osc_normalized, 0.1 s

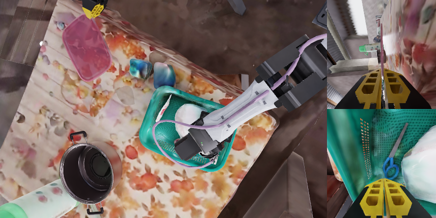R -414 -64 -169, -7 3 -100, -28 96 4, 0. L -332 493 -127, -100 -7 -7, 7 -1 -100, 2. Camera -211 -134 696, -28 27 -92, 47 -80 -38

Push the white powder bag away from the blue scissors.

[0.000, 0.000, 0.000, 0.000, -0.003, -0.001, 1.00, 0.000, 0.000, 0.000, 0.000, 0.000, 0.000, 1.00]
